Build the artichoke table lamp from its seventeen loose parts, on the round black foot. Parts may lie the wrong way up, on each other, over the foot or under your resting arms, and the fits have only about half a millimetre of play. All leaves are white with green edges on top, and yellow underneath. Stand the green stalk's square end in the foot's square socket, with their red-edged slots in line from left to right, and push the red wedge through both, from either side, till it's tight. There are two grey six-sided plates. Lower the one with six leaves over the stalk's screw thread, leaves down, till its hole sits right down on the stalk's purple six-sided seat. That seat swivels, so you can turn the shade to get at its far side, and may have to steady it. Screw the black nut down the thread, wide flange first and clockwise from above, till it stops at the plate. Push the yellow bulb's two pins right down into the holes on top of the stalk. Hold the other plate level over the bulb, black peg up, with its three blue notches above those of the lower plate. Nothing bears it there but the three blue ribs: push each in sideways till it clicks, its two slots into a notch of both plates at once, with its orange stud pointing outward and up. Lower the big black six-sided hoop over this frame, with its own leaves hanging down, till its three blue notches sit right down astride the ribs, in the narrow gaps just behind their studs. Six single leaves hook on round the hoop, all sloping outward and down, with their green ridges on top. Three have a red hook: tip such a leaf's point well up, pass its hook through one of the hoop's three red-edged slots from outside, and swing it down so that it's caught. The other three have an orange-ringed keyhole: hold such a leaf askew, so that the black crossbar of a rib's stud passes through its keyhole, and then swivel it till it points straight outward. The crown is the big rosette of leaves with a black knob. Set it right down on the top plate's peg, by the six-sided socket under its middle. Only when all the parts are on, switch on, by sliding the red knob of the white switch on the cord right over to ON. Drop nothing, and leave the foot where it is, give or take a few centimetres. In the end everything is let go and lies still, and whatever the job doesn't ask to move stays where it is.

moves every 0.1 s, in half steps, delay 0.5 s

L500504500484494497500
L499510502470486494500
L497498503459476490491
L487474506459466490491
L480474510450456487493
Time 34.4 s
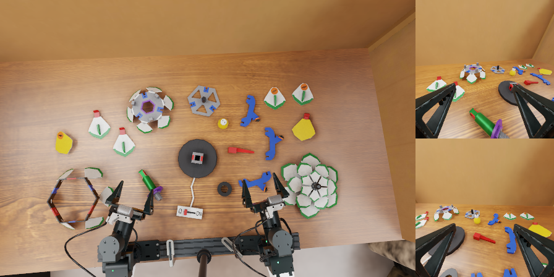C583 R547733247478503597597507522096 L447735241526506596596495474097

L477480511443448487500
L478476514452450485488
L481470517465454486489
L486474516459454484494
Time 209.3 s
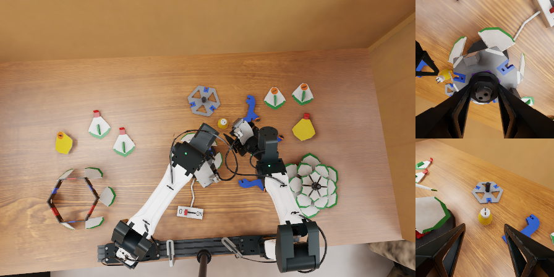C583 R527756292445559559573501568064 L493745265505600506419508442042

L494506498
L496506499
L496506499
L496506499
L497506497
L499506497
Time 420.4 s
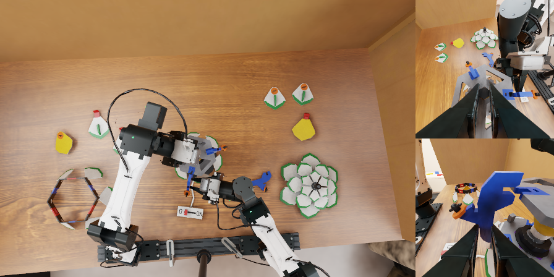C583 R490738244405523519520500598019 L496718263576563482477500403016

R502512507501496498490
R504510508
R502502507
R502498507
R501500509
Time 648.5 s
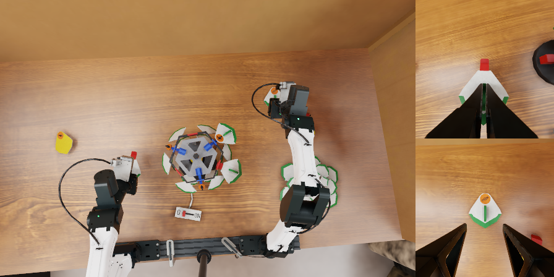C583 R572762317499587550600500501060 L437753252510584554597505475005

L576410457475556506496
L564430493486538504496
L553446525498522499496
L539464535501510498496
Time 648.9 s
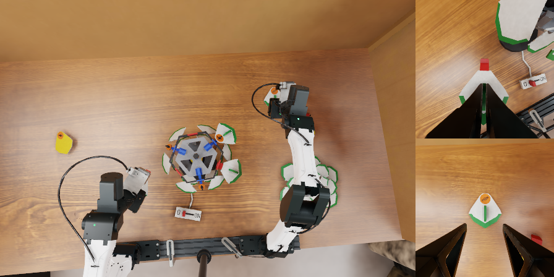C583 R572762317499587550600500501060 L447739239517593532585502448005

L530472529
L523478525
L518482521
L515484518
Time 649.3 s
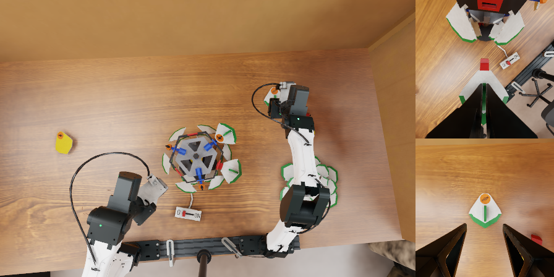C583 R572762317499587550600500501060 L459725232519597513567496426005

L513484517
L513484517
L513486517
L512488515
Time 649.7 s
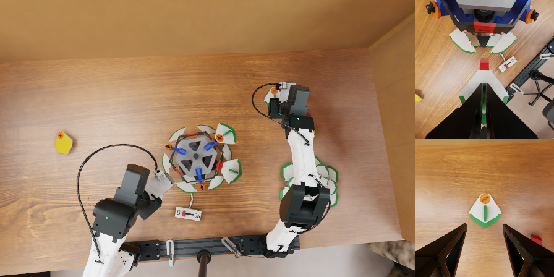C583 R572762317499587550600500501060 L462722235520597512566496425005

L509490511
L507492509
L507492509
L507492509
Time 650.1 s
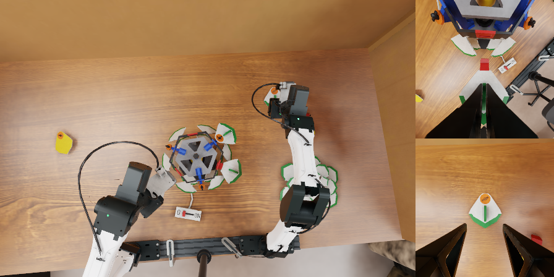C583 R572762317499587550600500501060 L463721237520597512566496425006

L505492510
L505492510
L504494508
L504494506
L504494506
L502496505
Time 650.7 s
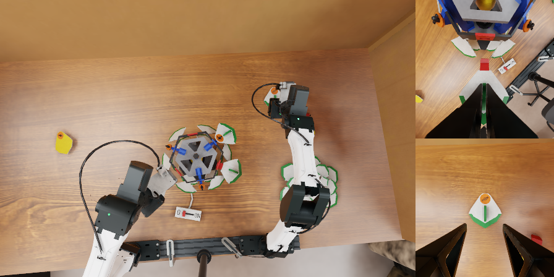C583 R572762317499587550600500501060 L464721237520597512566496425006

L502496505
L503496503
L503496503
L503496503
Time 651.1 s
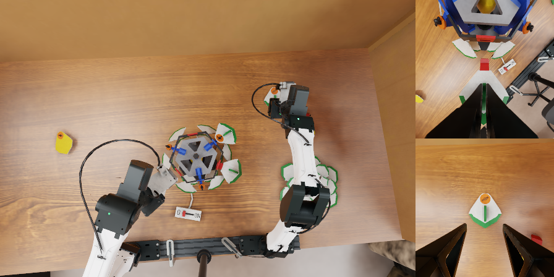C583 R572762317499587550600500501060 L464721238520597512566496425006

L503496503
L503496503
L503498503
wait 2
L506496506
L511492510502500501496
L514490513
L515490512
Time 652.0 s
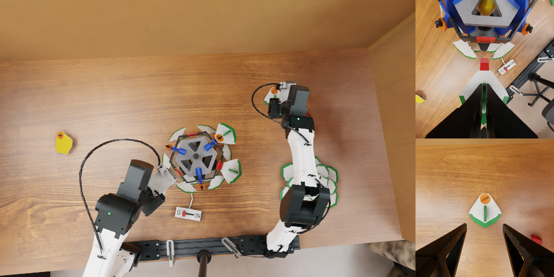C583 R572762317499587550600500501060 L464720238520597513566496425006

L513492511502500501496
L513492511
L509494510
L509494510
L511494510501498503496
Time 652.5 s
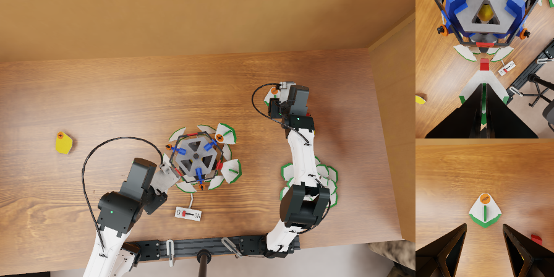C583 R572762317499587550600500501060 L467719240520597513565497424006

L509494510
L506496506
L501498504
hold
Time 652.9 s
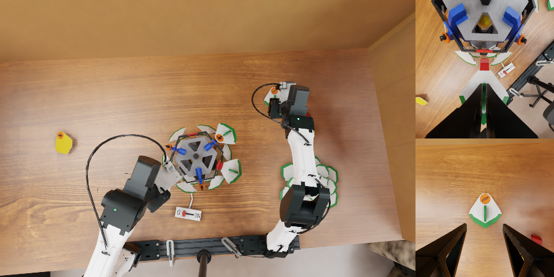C583 R572762317499587550600500501060 L468718241520597514565497424006

hold
hold
L504498506
L509498511
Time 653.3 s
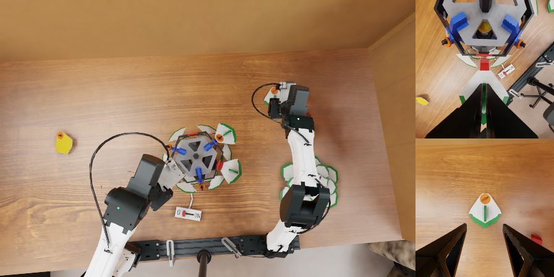C583 R572762317499587550600500501060 L470717242519597514566498424006

L507498509
L507498509
L509496510
L510496508
L510496508
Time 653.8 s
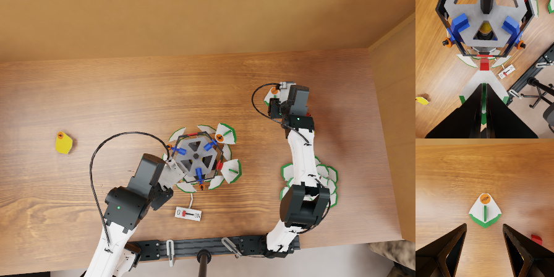C583 R572762317499587550600500501060 L470717243519597514566498425006

L512494508
L508496507
L505496504
hold
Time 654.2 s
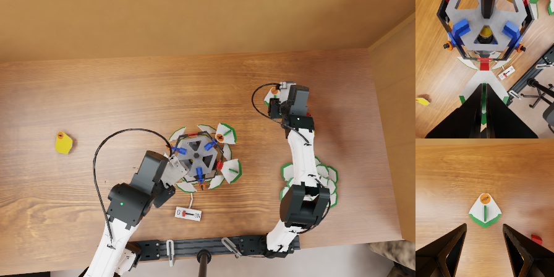C583 R572762317499587550600500501060 L472717245519597514566498425006

hold
hold
hold
L497498501503502497496
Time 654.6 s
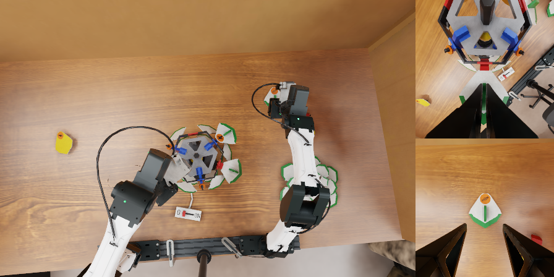C583 R572762317499587550600500501060 L473716245519597514566498425006

L493496502506502496496
L494500500513502488496
L493506495520504479496
L490508486521504476496
L491508484521506471496
L491512482521506471496
L492514480519506471496
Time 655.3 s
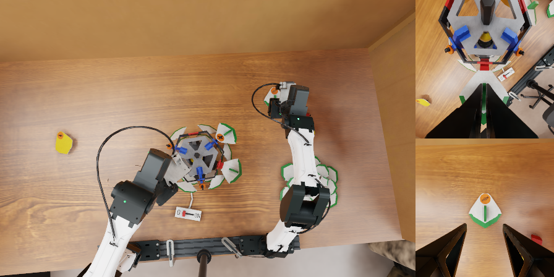C583 R572762317499587550600500501060 L473716246519597516566499425006

L495514479519506471496
L495516479519506471496
L497518478519508471496
L497520478519508471496
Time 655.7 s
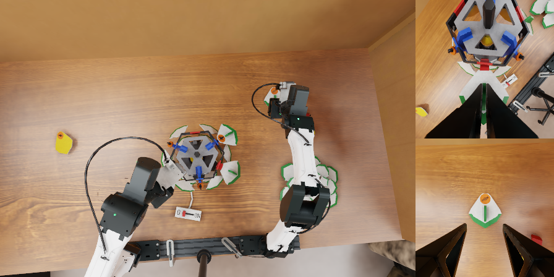C583 R572762317499587550600500501060 L472718246530591528566502425006

L496522480519508471496
L498522480519508471496
L501522479519506471496
L501524479517506470496
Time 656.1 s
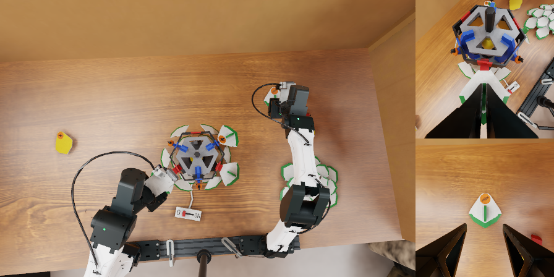C583 R572762317499587550600500501060 L470720246543581540566502425006

L501524479517506470496
L500526481516506467496
L501526479515506469496
L503526480515506469496
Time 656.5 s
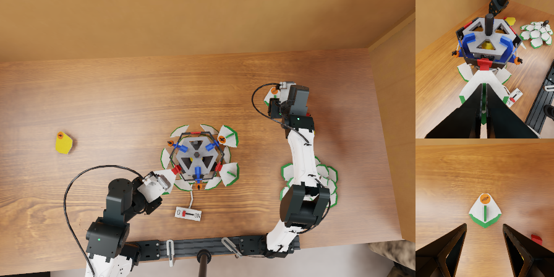C583 R572762317499587550600500501060 L470722245554568549566502425006

L503526480515506469496
L503530480515506469496
L503532480513506469496
L503532480511506470496
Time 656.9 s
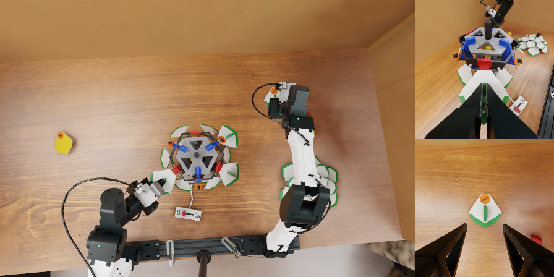C583 R572762317499587550600500501060 L469725244564551558565503424006

L503526480503506478496
L502530482498506482496
L503530484500506483496
L503534486500504483496
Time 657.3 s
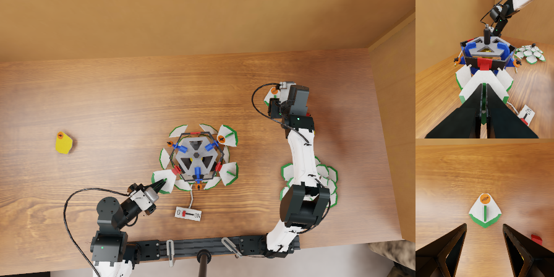C583 R572762317499587550600500501060 L469728244571532563565505424006

L501540485495504483496
L500536487491504489496
L499532485490502492496
L499526485493502495496
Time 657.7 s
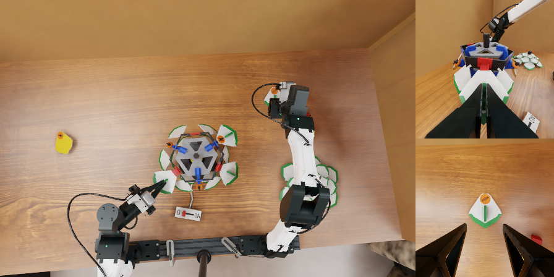C583 R572762317499587550600500501060 L469729244574521564564504424006

L498520487
L500518487
L500518487
L498518487
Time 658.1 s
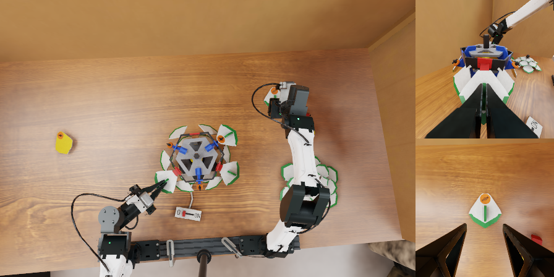C583 R572762317499587550600500501060 L470731244576516563564500423006

L498518487
L500518487
L500518487
L498518487
